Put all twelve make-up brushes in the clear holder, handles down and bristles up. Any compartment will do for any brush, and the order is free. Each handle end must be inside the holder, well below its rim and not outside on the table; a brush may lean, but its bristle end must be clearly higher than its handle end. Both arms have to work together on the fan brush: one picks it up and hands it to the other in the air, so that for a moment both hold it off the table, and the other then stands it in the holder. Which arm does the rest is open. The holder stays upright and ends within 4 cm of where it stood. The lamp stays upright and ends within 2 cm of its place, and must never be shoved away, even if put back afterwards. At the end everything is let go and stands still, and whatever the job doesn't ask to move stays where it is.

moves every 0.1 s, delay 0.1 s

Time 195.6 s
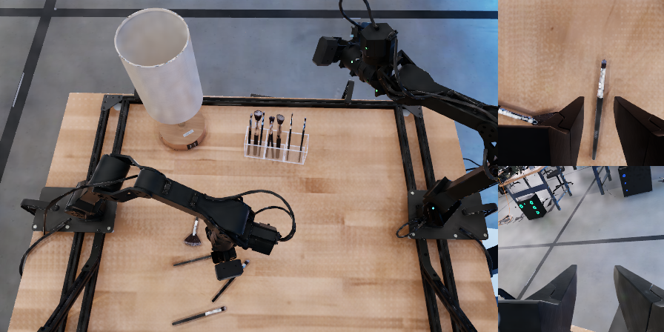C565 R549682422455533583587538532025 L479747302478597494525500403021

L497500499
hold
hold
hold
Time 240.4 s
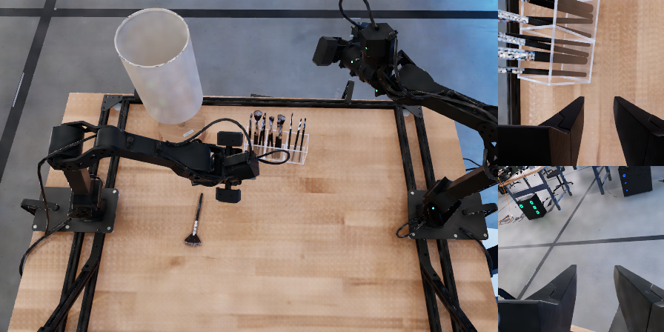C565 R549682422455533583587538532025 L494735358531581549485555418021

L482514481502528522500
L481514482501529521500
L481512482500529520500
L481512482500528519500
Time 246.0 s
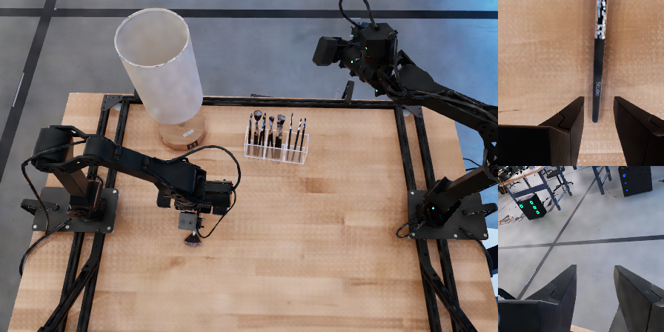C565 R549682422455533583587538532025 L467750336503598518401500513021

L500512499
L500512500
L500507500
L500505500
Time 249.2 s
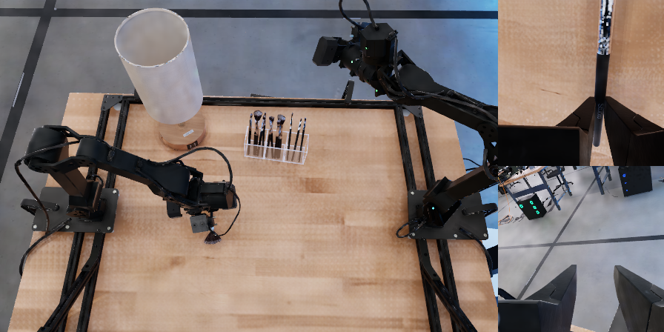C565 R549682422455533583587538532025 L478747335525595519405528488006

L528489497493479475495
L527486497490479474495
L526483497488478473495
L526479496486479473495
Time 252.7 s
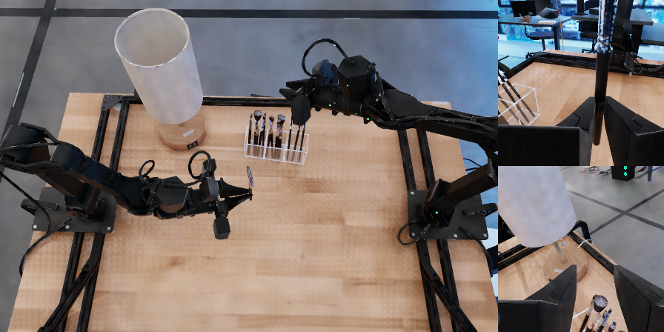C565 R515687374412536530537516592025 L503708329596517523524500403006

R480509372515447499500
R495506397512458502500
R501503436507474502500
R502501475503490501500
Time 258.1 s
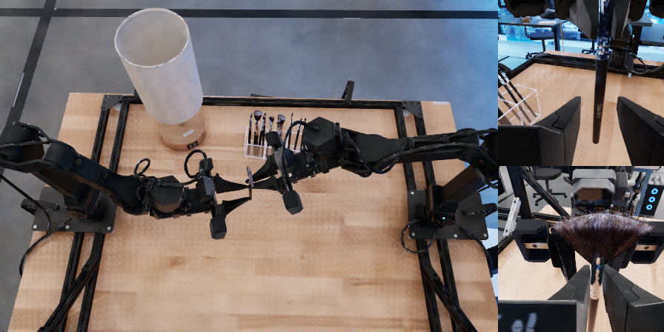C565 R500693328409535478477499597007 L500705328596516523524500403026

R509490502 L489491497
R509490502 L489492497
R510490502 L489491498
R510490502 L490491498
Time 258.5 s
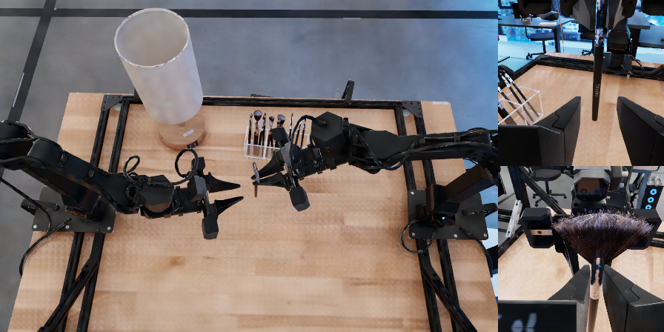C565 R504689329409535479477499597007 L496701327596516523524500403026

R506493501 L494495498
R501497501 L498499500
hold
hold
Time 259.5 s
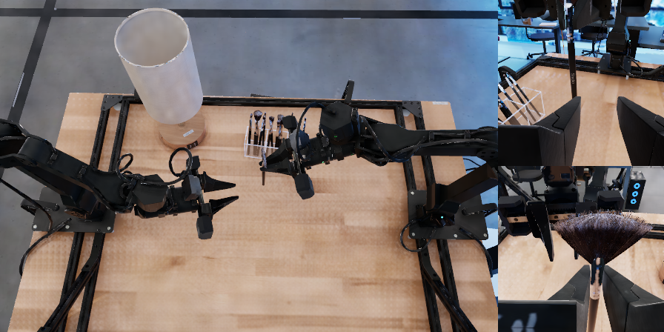C565 R510693348407538500502505600007 L494700327596516523524500403026

R562540616486551497494
R566535593489545499494
R548522557493530500494
R521509521497512500494
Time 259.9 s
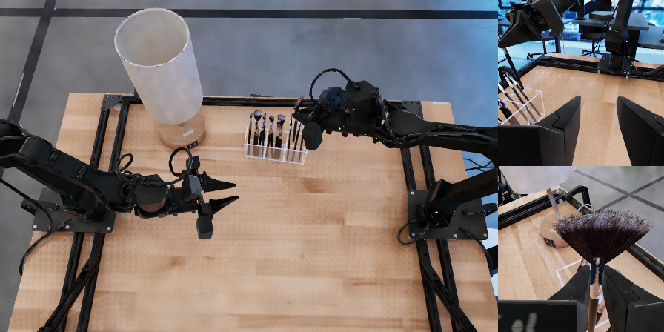C565 R532705384422544544556518581007 L494700327596516523524500403026

R504501504
hold
hold
hold
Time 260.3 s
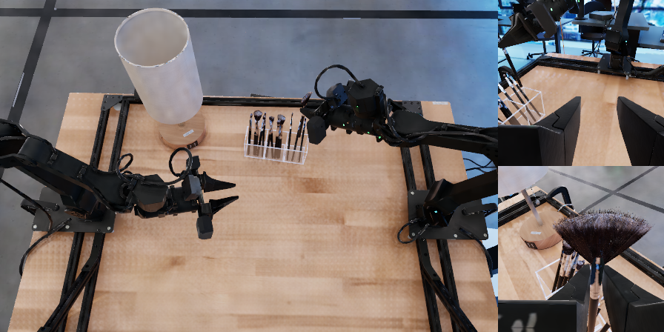C565 R535707387424544548560519577007 L494700327596516523524500403026

R500504499
R500510498
R500514498
R500514498
R500513497
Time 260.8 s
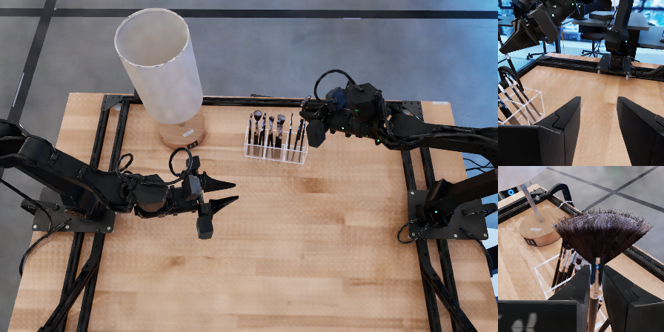C565 R535711386424544548560519578007 L494700327596516523524500403026

R500513497
R500513496
R501514497
R501514497
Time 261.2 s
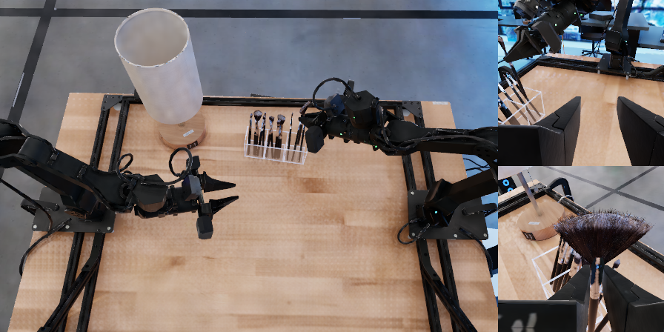C565 R535715384424544548560519578007 L494700327596516523524500403026

R500513497
R500513498
R499514498
R499514497
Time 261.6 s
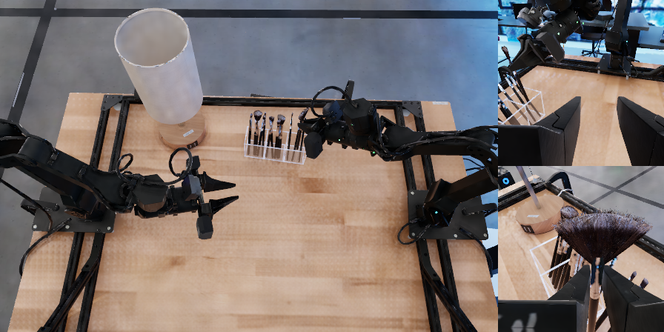C565 R535720383424544548560519578007 L494700327596516523524500403026

R500514497
R500511498
R500509498
R500505499500501500524
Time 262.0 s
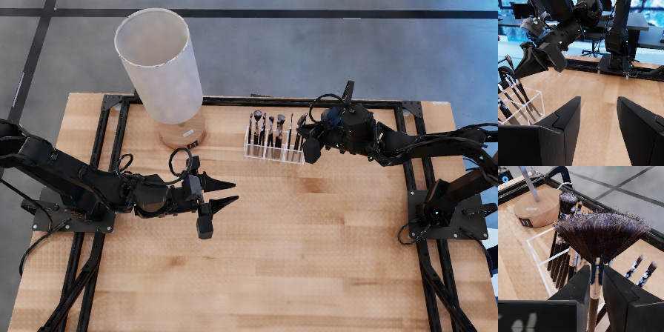C565 R534725382424544548560519578007 L494700327596516523524500403026

R501503500500501500524
R501501501500500500519
hold
hold
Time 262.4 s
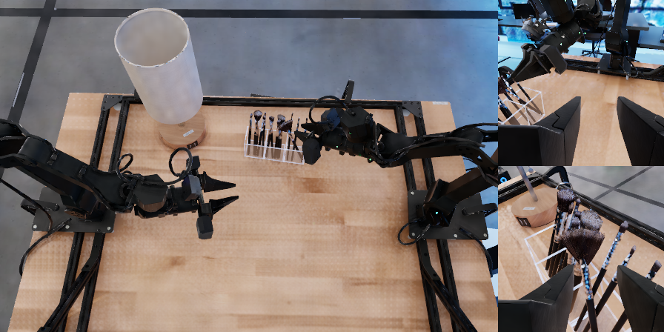C565 R535725382424544549560519577030 L494700327596516523524500403026

hold
hold
R503496497
R505491495
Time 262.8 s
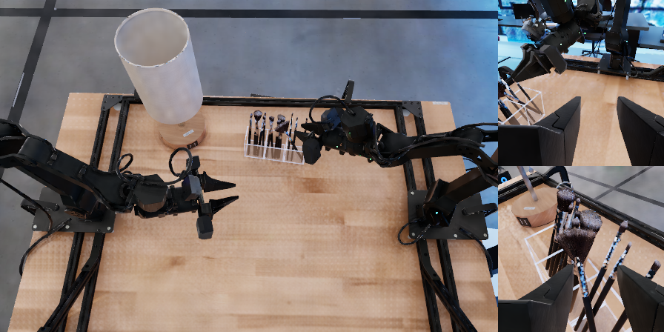C565 R535725382424544548560519578030 L494700327596516523524500403026

R507489494
R507489495
R507489495
R508488495
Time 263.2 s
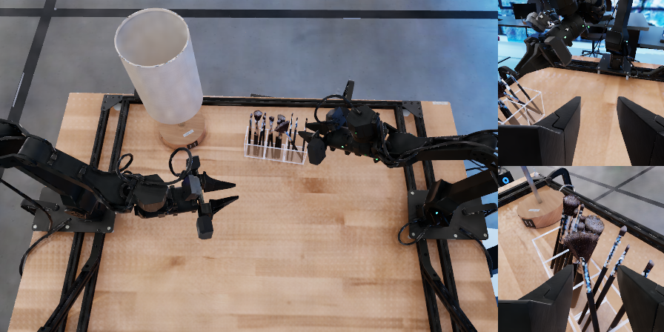C565 R537720380424544548560519578030 L494700327596516523524500403026

R508489495
R507489495
R507488495
R507488495
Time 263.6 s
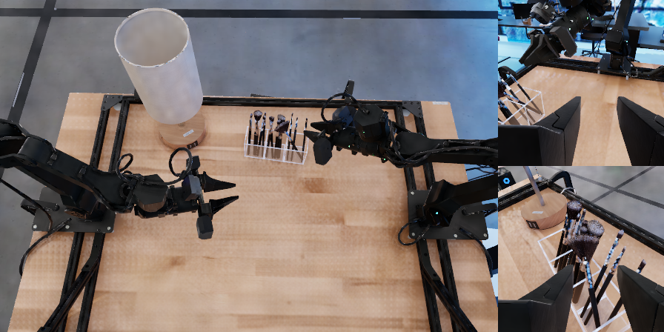C565 R540716378424544548560519578030 L494700327596516523524500403026

R507488495
R507488495
R504492497
R501497499
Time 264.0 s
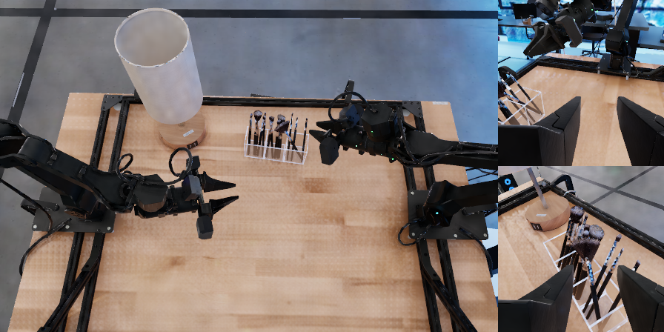C565 R543712376424544548560518578030 L494700327596516523524500403026

hold
hold
hold
hold
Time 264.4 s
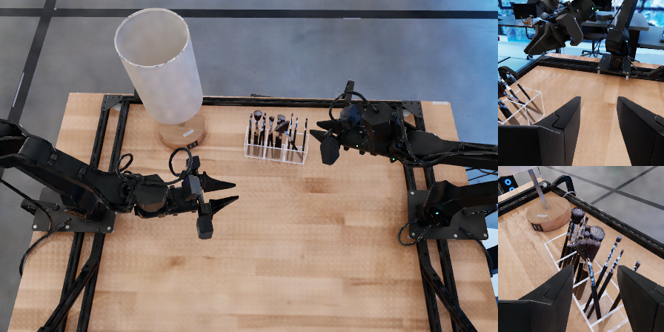C565 R543712376424544548560519578030 L494700327596516523524500403026

hold
hold
hold
hold
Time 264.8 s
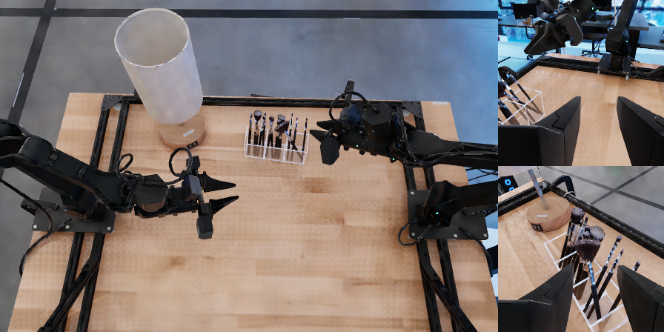C565 R543712376424544548560519578030 L494700327596516523524500403026

hold
hold
hold
hold
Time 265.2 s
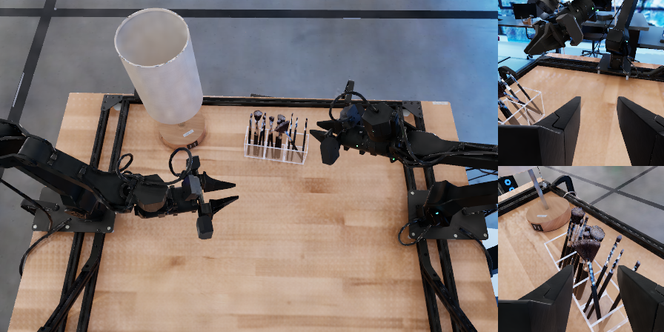C565 R543712376424544548560519578030 L494700327596516523524500403026

hold
hold
hold
hold
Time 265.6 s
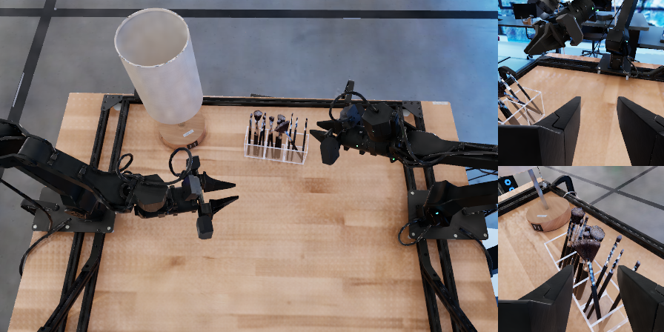C565 R543712376424544548560519578030 L494700327596516523524500403026

done
